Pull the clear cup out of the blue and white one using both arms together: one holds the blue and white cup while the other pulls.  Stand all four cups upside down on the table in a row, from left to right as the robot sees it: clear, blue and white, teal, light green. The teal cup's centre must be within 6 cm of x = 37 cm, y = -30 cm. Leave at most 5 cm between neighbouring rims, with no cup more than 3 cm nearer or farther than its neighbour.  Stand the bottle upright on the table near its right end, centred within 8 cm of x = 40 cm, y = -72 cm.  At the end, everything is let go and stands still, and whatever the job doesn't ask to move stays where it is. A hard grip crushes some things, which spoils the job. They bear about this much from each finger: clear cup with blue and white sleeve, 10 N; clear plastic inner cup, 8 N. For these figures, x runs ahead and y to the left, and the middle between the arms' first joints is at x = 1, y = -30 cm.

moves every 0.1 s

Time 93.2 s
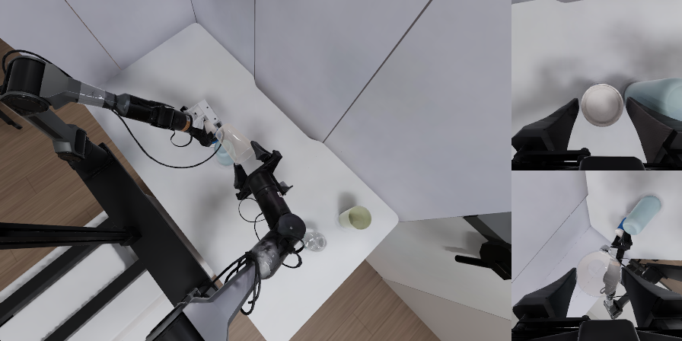C574 R493642302462533586442565450074 L459690343537590524556499417078

L500504498501503501500
L497492497
L495479496
L493466494500501500500
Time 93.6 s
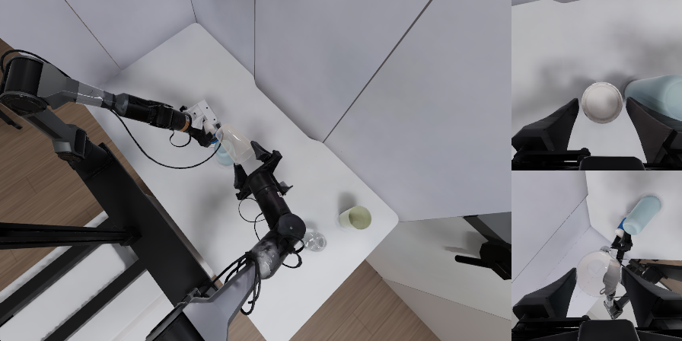C574 R493642302462533586442565450074 L458689342536590524555500416078

L493456493498499499500
L497463494
L500461493494497497500
L501458492489496496500
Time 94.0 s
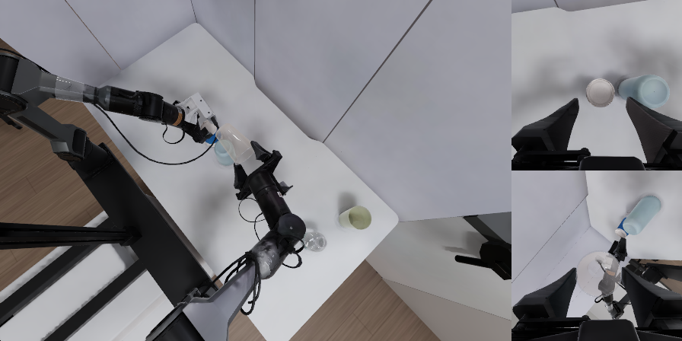C574 R493642302462533586442565450074 L456678340536591521557496418078

L501462494489496496500
L502461494485494495500
L503462494483492495500
L504460493479491495500
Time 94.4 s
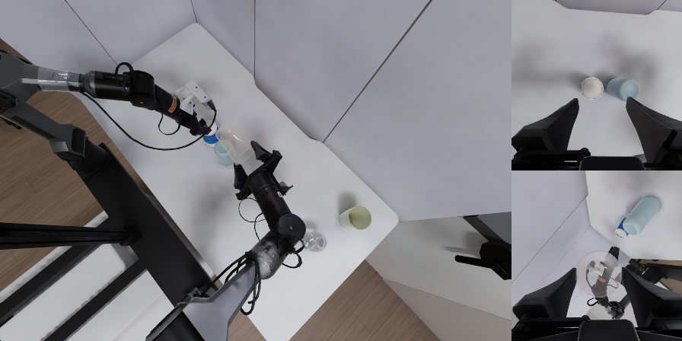C574 R493642302462533586442565450074 L457667338539592508563480425078

L504461492478491494500
L504464492478491494500
L504466492478490493500
L504468492478490493500
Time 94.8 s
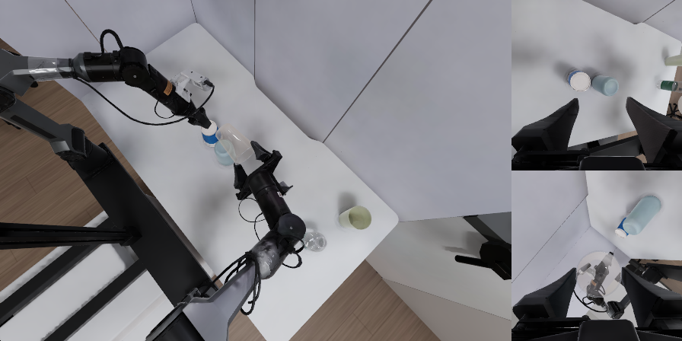C574 R493642302462533586442565450074 L459657335543590490570460441078

L504469492478490493500
L504470492478491493500
L504471492478491493500
L504472493478491493500
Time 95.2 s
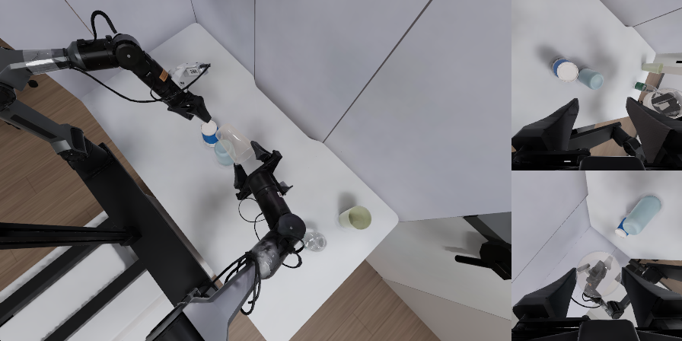C574 R493642302462533586442565450074 L460651333550583474574444463078

L504473493478491492500
L503474493478490492500
L502475492478490492500
L501479491477491493496
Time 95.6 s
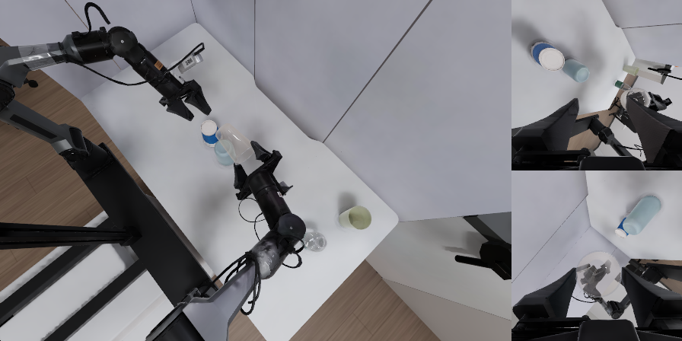C574 R493642302462533586442565450074 L462644332560571462573432488078

L500481491477491494500
L500482491477491494500
L500482491477491494500
L501483491477491493500
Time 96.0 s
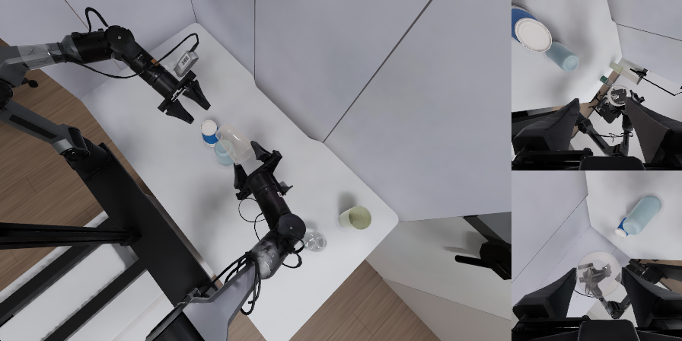C574 R493642302462533586442565450074 L463640330568557454569429514075

L501483491477490493500
L503484490478491493500
L504485491479490493500
L508488492483492494500
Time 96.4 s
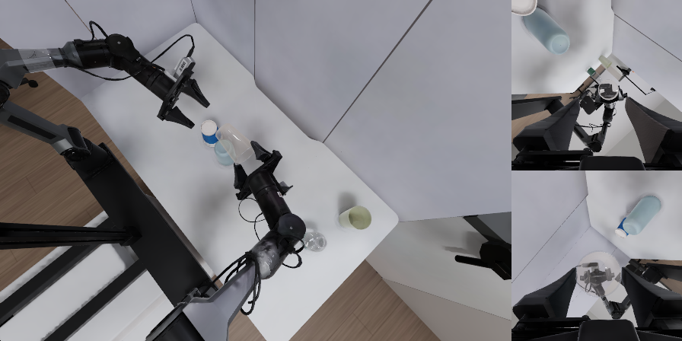C574 R493642302462533586442565450074 L464637328576541450562433540075

L509491492487493494500
L508493493492496495500
L507496492496498497500
L507498493
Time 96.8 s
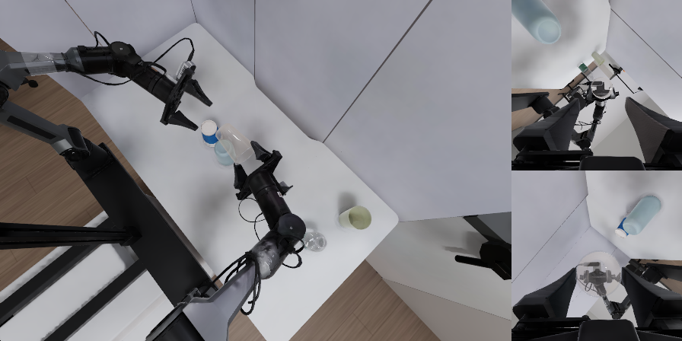C574 R493642302462533586442565450074 L466635326580533451557435549075

L507500493
L508502493
L508502493
L506500495
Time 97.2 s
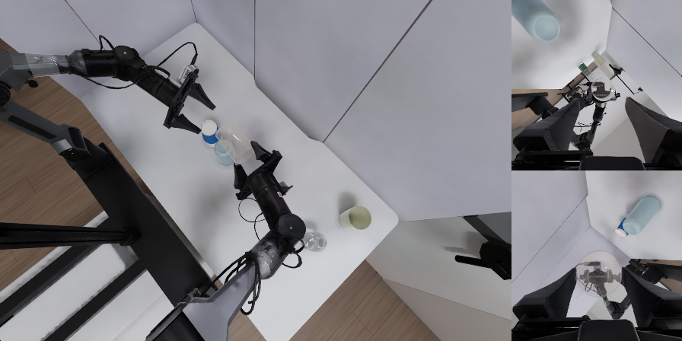C574 R493642302462533586442565450074 L468637324580534451558435550075

L504498497
L503497498
L502497498
L502497498
L502496498
L502496498
L502496498
L502496498
L502496498
L502496498
L502497499
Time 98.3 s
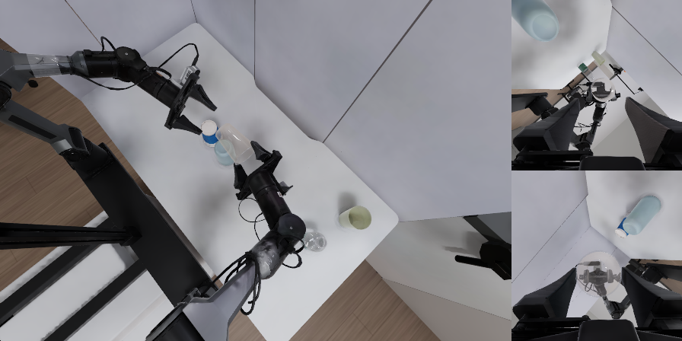C574 R493642302462533586442565450074 L469636324580533451557435550075

L501498499
hold
hold
hold
L509502494
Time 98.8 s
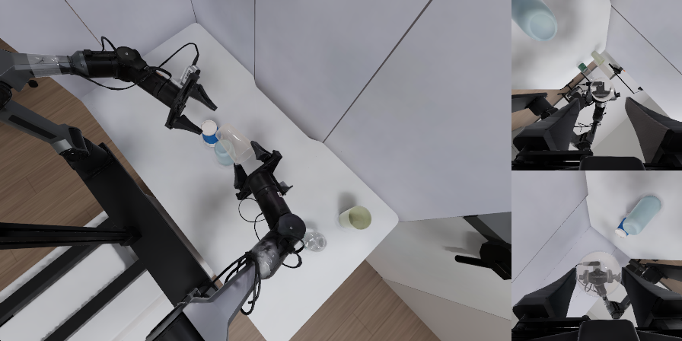C574 R493642302462533586442565450074 L469636323580533451557434549075

L519504488
L528507484
L532508483
L528508486
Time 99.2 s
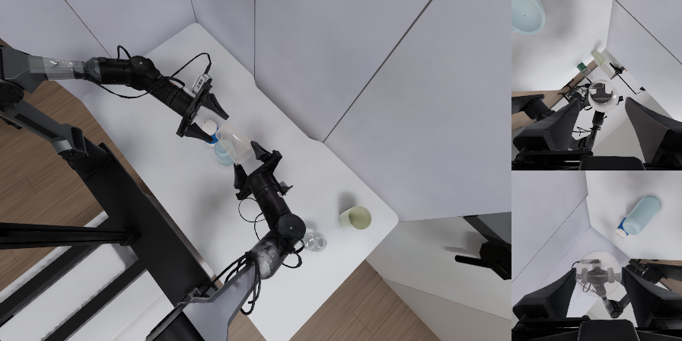C574 R493642302462533586442565450074 L478639318580533450558435549075

L524507489
L514504494500499500495
L507501498500500499495
L502499500500500499495
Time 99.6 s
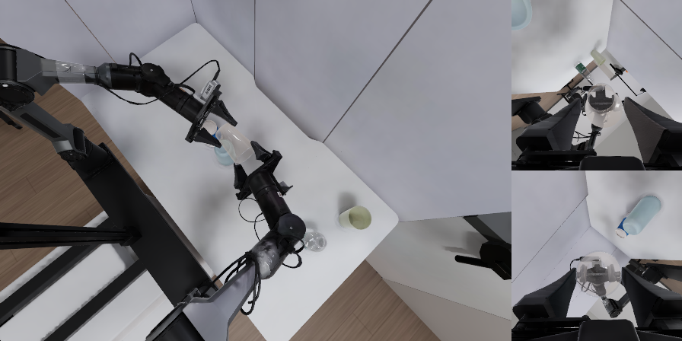C574 R493642302462533586442565450074 L482641315580533450558435549070

L501499501501500499495
L500499500501500500495
L500499501500500500495
L500499501500500500495
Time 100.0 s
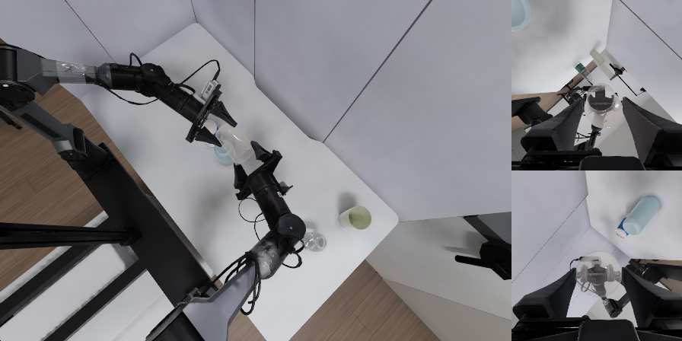C574 R493642302462533586442565450074 L482641315580533450557434549063

L500499500500500500495
L500499500500500500495
L500499500500500500495
L500499500500500500495
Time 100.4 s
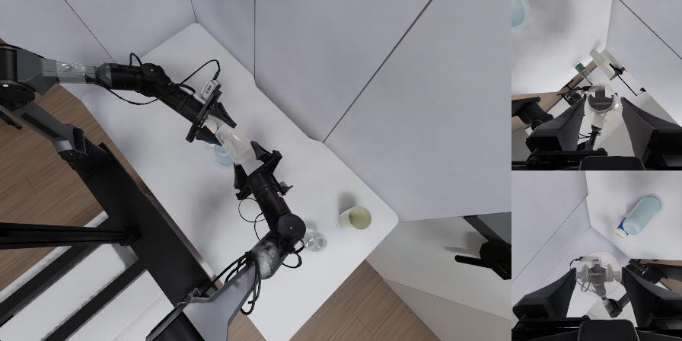C574 R493642302462533586442565450074 L482641315580533450557434549056

L500499501500500500495
L500499500500500500495
L500500500500500500495
L500500500500500500495
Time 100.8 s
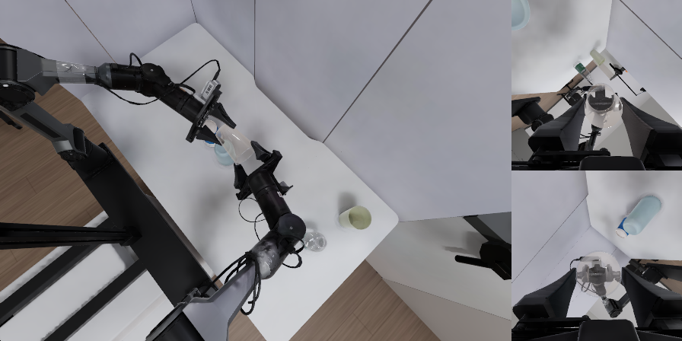C574 R493641302462532586442565450074 L482640315580533450557434549054

L500499500500500500495
L500499501500500500509
L500500501
R499500500500500500523 L500499501
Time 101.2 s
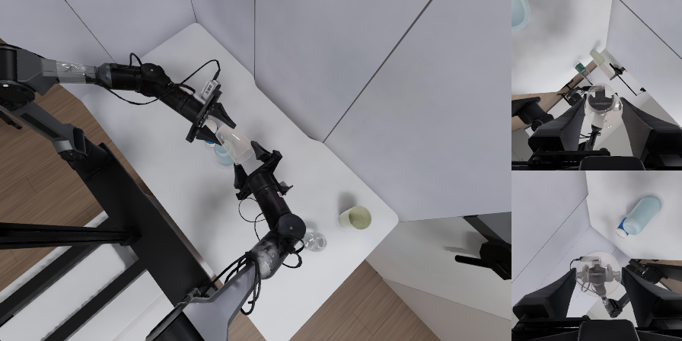C574 R493641302462532586442565450079 L482640315580533450557434549054

R499500500500500500523 L500499500
R499500500500499500512 L499500500
L499500500
hold
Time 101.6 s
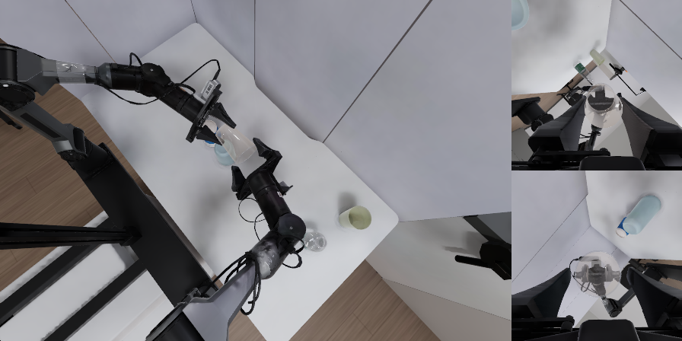C574 R493641302461532586443565450096 L483640315580533450557434549054

hold
R505501495 L493500508
R510502489499500499500 L486500516
R516505486495500494500 L478502522503501502500
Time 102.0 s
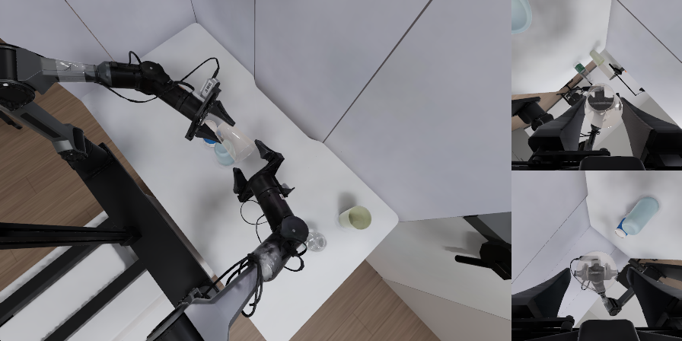C574 R495642300461533586443565449096 L481640318581533451557434549054

R518508485492499490500 L473503525506501504500
R521511484488498486500 L470504525512503508500
R524513483485498484500 L469506525515503511500
R527513482484498482500 L470506524518504513500
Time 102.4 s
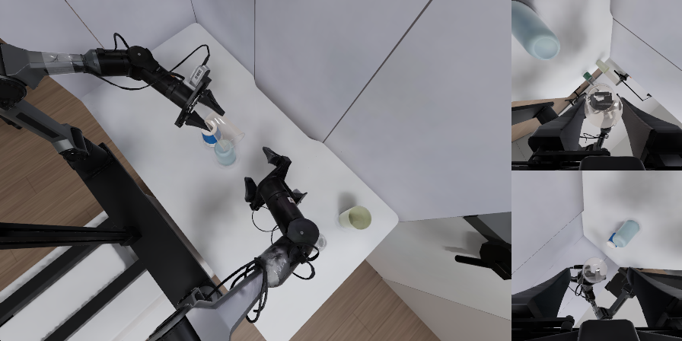C574 R501645295465549580455566440096 L473642327576545454563434540054

R529514482483498482500 L472504525520504513500
R531515482483498482500 L473504525521504513500
R533516482483499482500 L474505525521503513500
R535516482483499482500 L474505525521503513500
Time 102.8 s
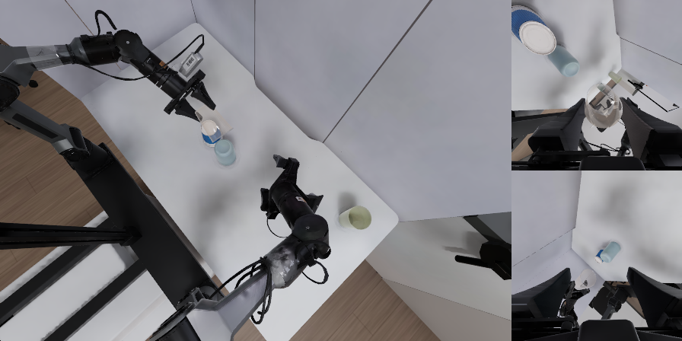C574 R511648289475569568470561427096 L466644334567564463574436521054

R537515482483499481500 L475505525521502514500
R540514482483498481500 L476506525521502514500
R541514481483498481500 L476506525521502513500
R542513481483498482500 L478507523521502513500
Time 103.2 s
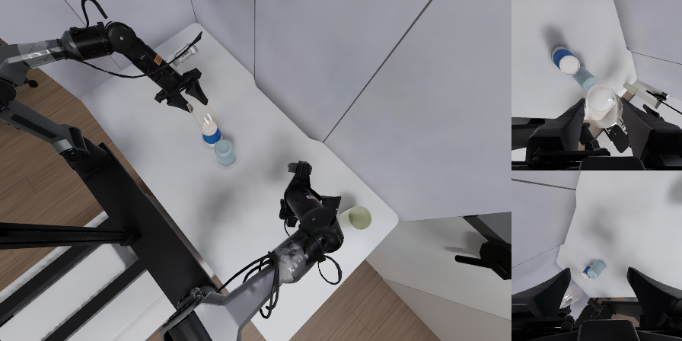C574 R523652283489584553485551415096 L459647342555580477583445504054

R543513481483498482500 L479507522520503513500
R531509487488499487500 L485504516515502509500
R531509487489499488500 L485505515514501508500
R534509486488499487500 L485507516515501509500
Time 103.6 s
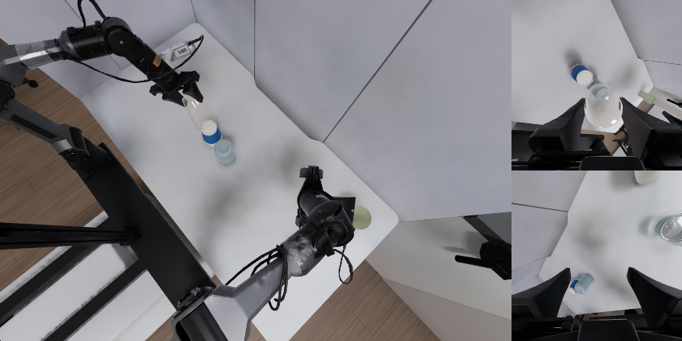C574 R534655278501592540494540408096 L455650347545589490589454492054

R531507488490499488500 L487505514513501508500
R534508487489499487500 L487506515514501508500
R538509486489499486500 L487508516515501509500
R536507488491499487500 L488508515514501508500
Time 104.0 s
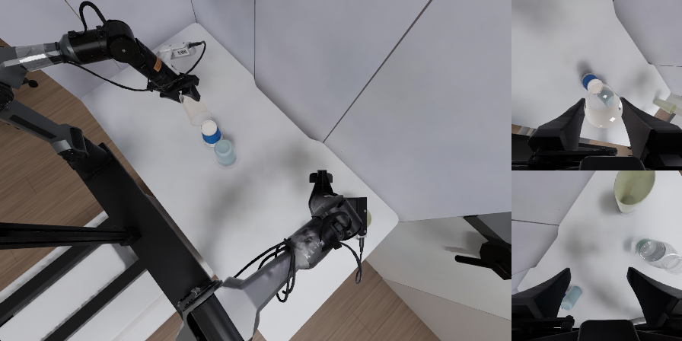C574 R543658273511596527500527404096 L451652351537593502592464483054

R540508487490499486500 L488511516515501509500
R543508486490498484500 L487516516515501509500
R543508487491497484500 L487517514514501509500
R544510487491497485500 L488520515514501509500
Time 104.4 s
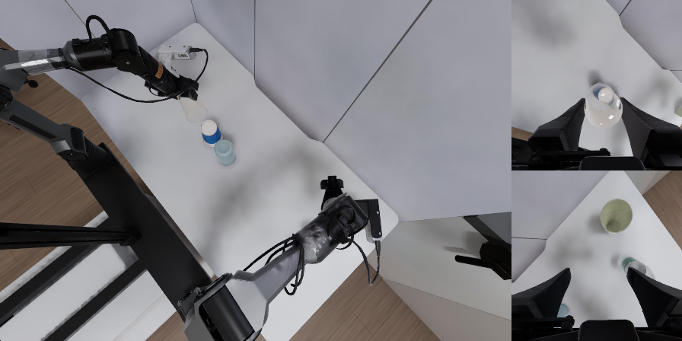C574 R554661268523596516504516401096 L448656355529594516594475476054

R545511487490497485500 L490522515514501509500
R546512487490497485500 L491524515515501509500
R545516489491497485500 L491533515516502510500
R544519490493497487500 L491539516516502510500
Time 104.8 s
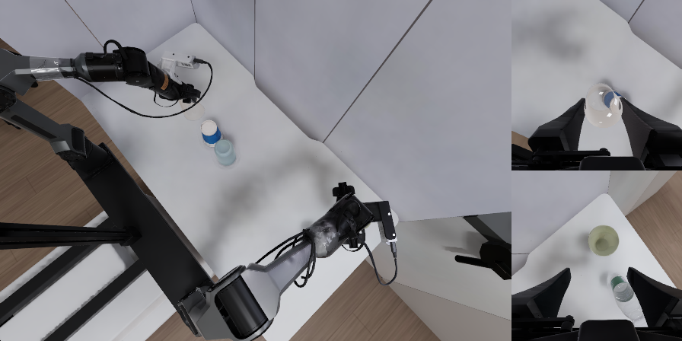C574 R566667263535594506508503400096 L445664359520593530595489471054

R536517494495498489500 L493535514514501508500
R526514498497498492500 L495532511510501506500
R518510501499499494500 L497528507507501504500
R514507503501499496500 L497526505505501502500
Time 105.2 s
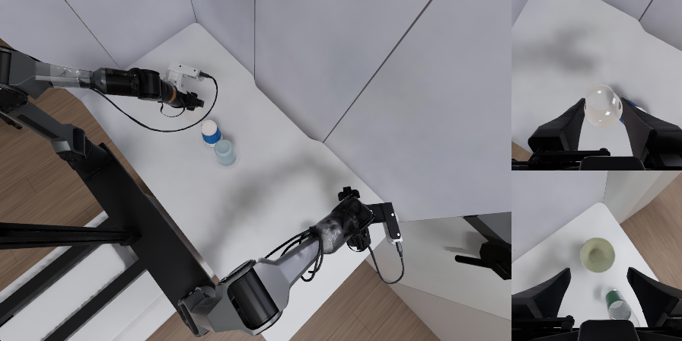C574 R573673262539592502510498400096 L444674361514591539595498469054

R512506503501499497500 L497524504504500502500
R510505503501499497500 L497519504504500502500
R508502504502499497500 L498516503503500501500
R507499504502499497500 L498514502
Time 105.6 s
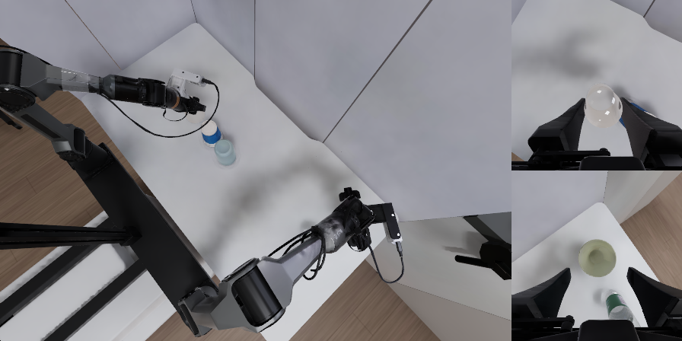C574 R574675262540592502509498400096 L444679362513590542595500469054

R506498503502499497500 L498513501
R506499503501500497500 L498513501
R506499503501500497500 L497512501
R505498503501499497500 L497512501
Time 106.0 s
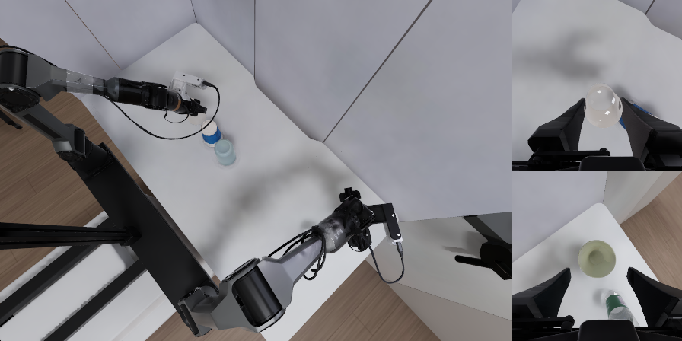C574 R574675261540592502509498400096 L444682362514590542595500469054

R505498504502499497500 L497509501
R505498504502499497500 L497506501
R505498503501499497500 L497504501
R504498503 L496504501
